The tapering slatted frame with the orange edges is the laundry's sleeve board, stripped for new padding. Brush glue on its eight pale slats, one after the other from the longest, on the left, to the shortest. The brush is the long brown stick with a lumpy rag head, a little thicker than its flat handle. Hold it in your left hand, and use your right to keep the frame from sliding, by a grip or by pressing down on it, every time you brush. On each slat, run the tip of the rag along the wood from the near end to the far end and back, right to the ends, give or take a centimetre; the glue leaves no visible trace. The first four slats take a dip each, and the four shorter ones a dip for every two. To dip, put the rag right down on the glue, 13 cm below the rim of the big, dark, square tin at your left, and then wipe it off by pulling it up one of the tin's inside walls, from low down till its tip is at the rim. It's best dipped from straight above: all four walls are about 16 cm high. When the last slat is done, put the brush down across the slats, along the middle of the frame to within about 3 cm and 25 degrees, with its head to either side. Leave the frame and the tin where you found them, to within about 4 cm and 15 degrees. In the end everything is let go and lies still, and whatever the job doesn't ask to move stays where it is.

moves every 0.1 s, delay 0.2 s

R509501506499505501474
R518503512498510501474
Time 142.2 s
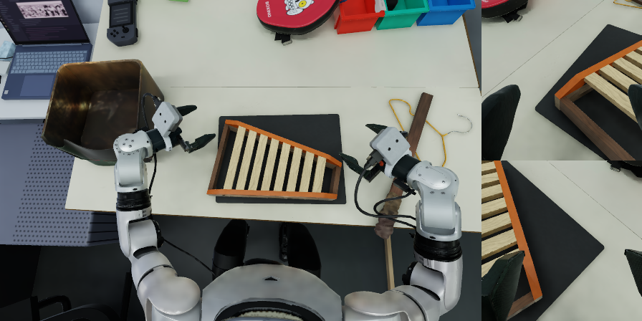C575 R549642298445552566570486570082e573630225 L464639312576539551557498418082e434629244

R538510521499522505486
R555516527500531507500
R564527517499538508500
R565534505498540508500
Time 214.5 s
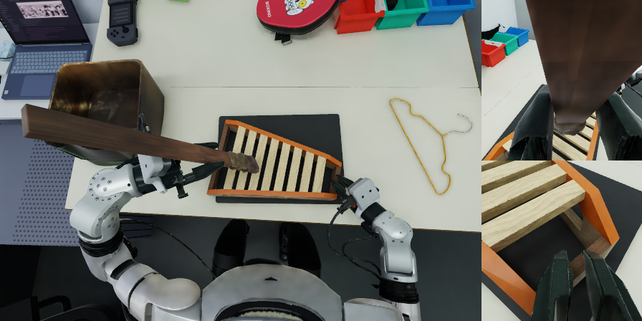C575 R543664280449545574581496559012e560640201 L490606277597514521522496402028e428623239

R500513492493501500500 L557517482503524501490
R500513492493501500500 L538519487502517500490
R501514492493502500500 L522521493502510499490
R501514492493501501500 L509517497502505498490
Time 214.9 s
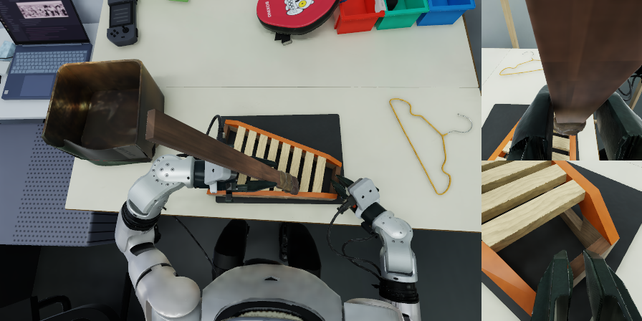C575 R543664280449545574581496559012e560640201 L508614271599517496497498400028e434627246

R501514492493501501500 L505511498502503498490
R501514492493501501500 L502506499503502497490
R500513492493501500500 L502503499503502497490
R500513492493501500500 L502502500
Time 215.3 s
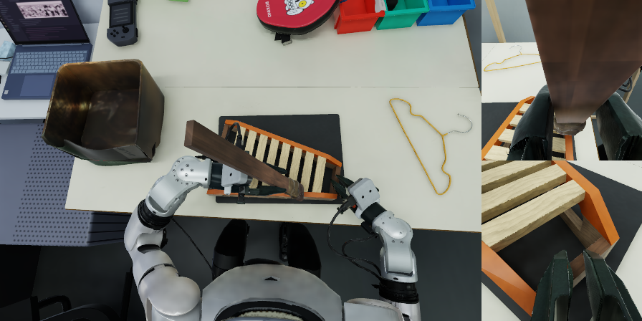C575 R543664280449544574581496559012e560640201 L509620271598516494495498400028e436630245

R501514492492501500500
R501514493493501501500
R501514492493501501500
R500513492493501501500
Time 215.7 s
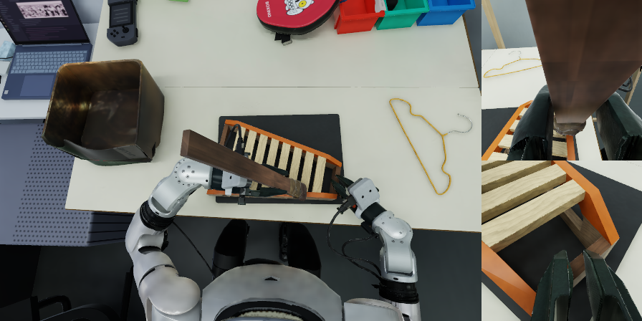C575 R543664280449545573581496559012e560640201 L510620270599515493493501400028e436631245

R500513493493501501500
R501514492493502501500
R501514492493502501500
R501513493493502501500 L499500510499498500490
R501514492492501500500 L498498519499496500490
R501514492493501500500 L502498534499491500490
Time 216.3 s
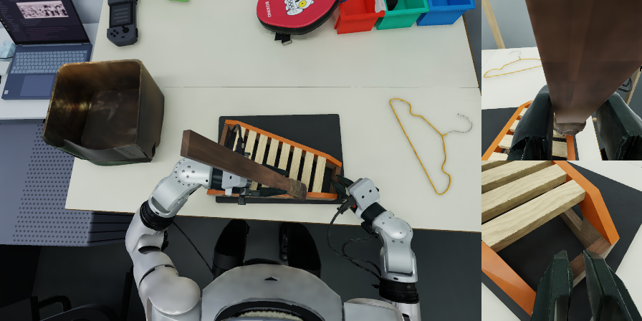C575 R543664280449544574581496559012e560640201 L510620271599515493493500400028e437631246

R501514492493501501500 L506498546500487500490
R501513493493501501500 L511498551500484500490
R501514492493502501500 L513499552500484500490
R500514492493502501500 L513499542500487500490
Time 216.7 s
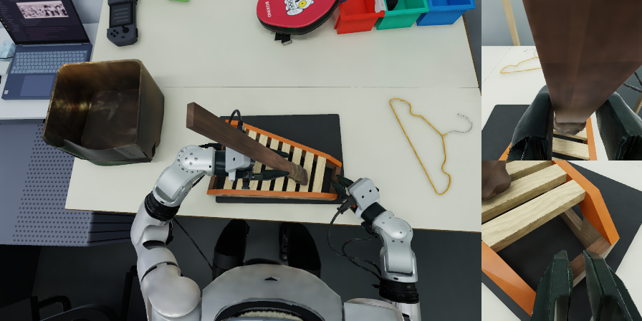C575 R543664280449544573581496559012e560640201 L512620284599515506506499400028e440630249

R501514492493502501500 L512499533501490501490
R501514492493501500500 L509499509501496501490
R501514492492501500500 L508500490500501501490
R501514492492501500500 L501500468500508500490
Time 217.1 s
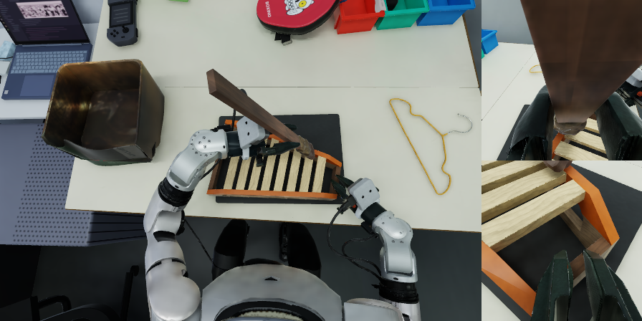C575 R543664280449544574581496559012e560640201 L516620295597515518518500402028e445630253

R501514492493501500500 L495499453499514500490
R501514492493501501500 L490499441498518500490
R501513493493501501500 L489499438498519501490
R501514492493502501500 L490499447498517500490
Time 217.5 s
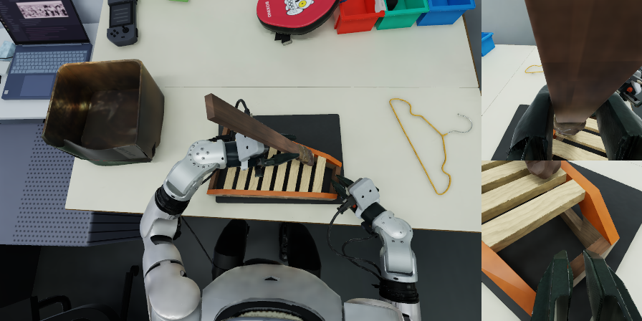C575 R543664280449545573581496559012e560640201 L514620284598515511511503401028e442631250

R500513492493502501500 L490499457497515500490
R501514492493502501500 L494489473497510500490
R501514493493501500500 L498480484498507500490
R500514492493501501500 L503469494499504499490
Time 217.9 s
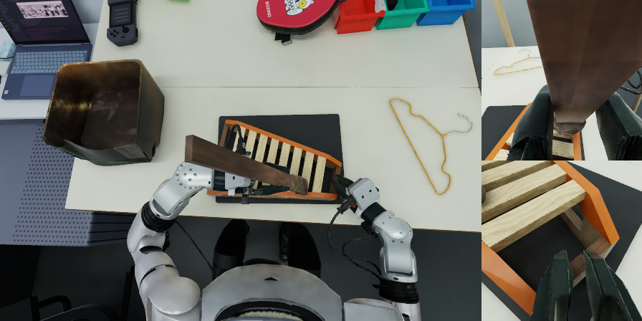C575 R543664280449545574581496558012e560640201 L510620269598518496496500400028e437630246

R501514492493501501500 L507459499501502497490
R500513493493501500500 L517472504500502497490
R500514492493501500500 L525489508499502497490
R501514492493501501500 L520509506499501497490
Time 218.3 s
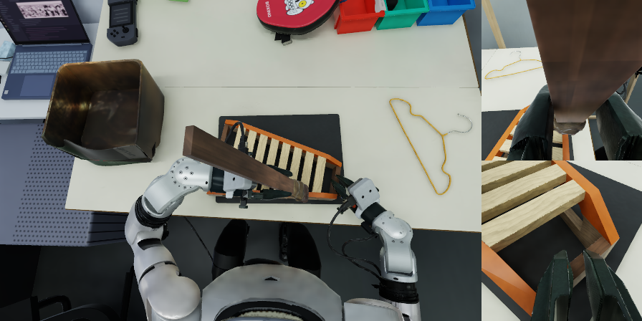C575 R543664280449544574581496559012e560640201 L512611269598518494494501400028e438628250

R501513493493501500500 L510519505
R501514492493501500500 L504516501502501498490
R501514492492502501500 L504508498503503497490
R501514492493501501500 L503503499503503497490
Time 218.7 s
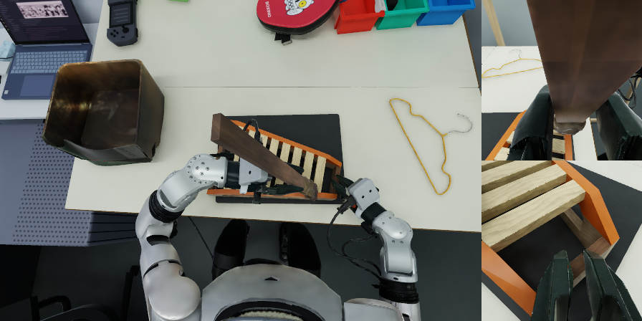C575 R543664280449544574581496559012e560640201 L517619271598519495495497400028e441630251

R501514492493501501500 L502502499503502497490
R501514492493501501500 L502501499
R500513493493501500500
R500513492493502500500
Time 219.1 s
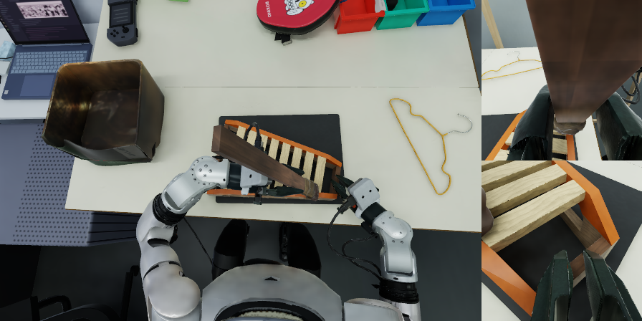C575 R543664280449544574581496559012e560640201 L517620271599516494494500400028e441631249

R501514492492502500500
R501514492493501501500
R501514492493501501500
R500513493493501501500
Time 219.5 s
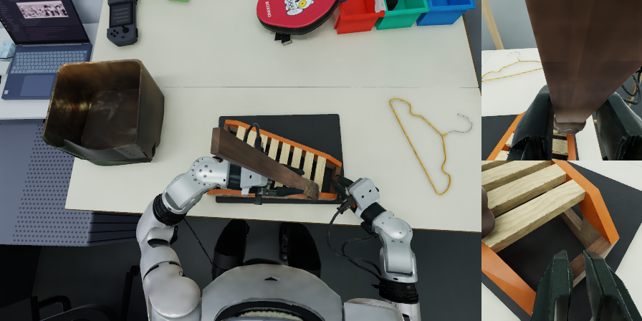C575 R543664280449545574581496558012e560640201 L517620271599516494494500400028e441632249

R501513493493501501500
R501514492493501501500
R501514492493501501500 L501499513499497500490
R500513493493501501500 L501498526499494500490
R500513493493501500500 L506498544500487500490
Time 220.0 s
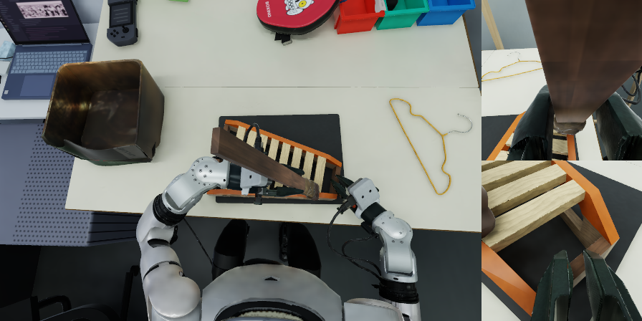C575 R543664280449544574581496559012e560640201 L518620272599516494494500400028e443631250

R501513493493501501500 L512498556501481500490
R501514492492501501500 L515499552501481500490
R501514492492501501500 L514499543500485500490
R500513493493501500500 L511500516500493500490
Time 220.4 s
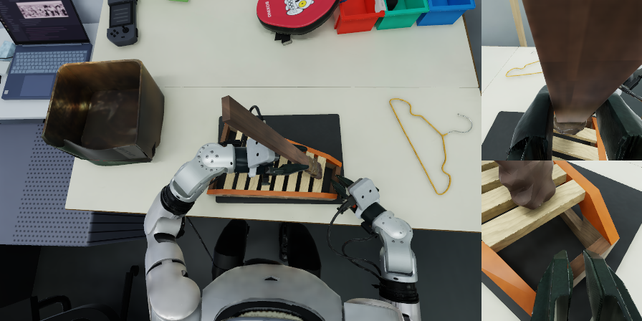C575 R543664280449544574581496559012e560640201 L521620287598516511512499401028e446631253

R501514493493502500500 L509500495500500500490
R501514492493502500500 L502500472500507501490
R501514492493501500500 L497500457499513501490
R501514492493501501500 L492499446499518500490
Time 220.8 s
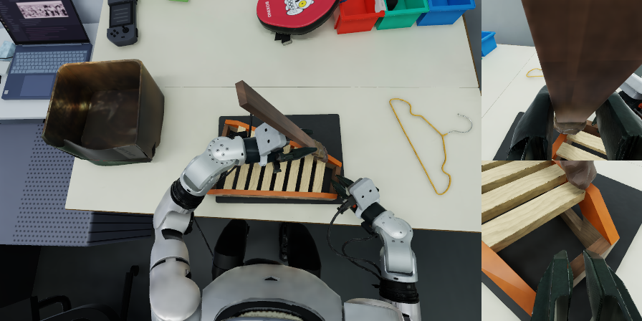C575 R543664280449545573581496559012e560640201 L523620290597515519519502402028e449631254

R501514493493501501500 L490499443498520500490
R501514492493501500500 L490499451498518500490
R500513493493501500500 L491499460498515500490
R503497494493502501500 L493488476499510502490
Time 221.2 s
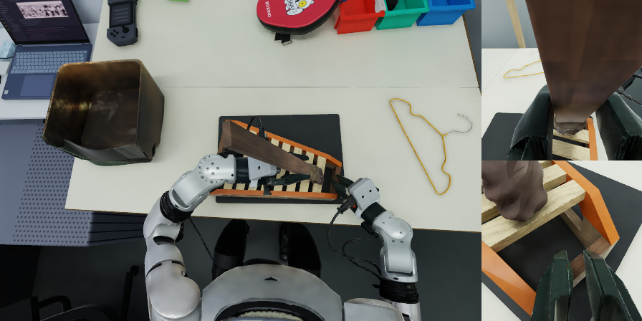C575 R543664280449545573581496559012e561640201 L519620274599516503502502400028e444632250

R505481495493503501500 L496478486500506504490
R520472488497507503500 L491468497506501513490
R530466484503509504500 L486459504514498519490
R536472483505512505500 L483470510517497528490
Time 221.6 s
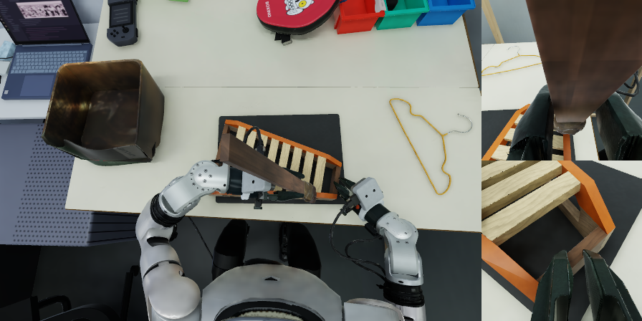C575 R546661278452550572583501555012e562639198 L516616269597525497496503400028e441625253

R534476485506512505500 L484484514515496531490
R528483487506511504500 L486501519511495534490
R524488488505510503500 L488510523510494536490
R519493489504509502500 L489520525508494537490
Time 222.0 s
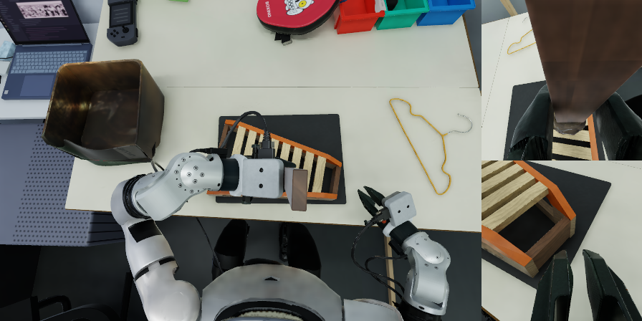C575 R558654271461545581591503542012e560636191 L510609273580559510493526404028e442603260

R515495490503509502500 L488525526507494538490
R511497492502508501500 L487532526505494539490
R509498494501507500500 L486534525504493539490
R507498495501506500500 L484538524504493539490
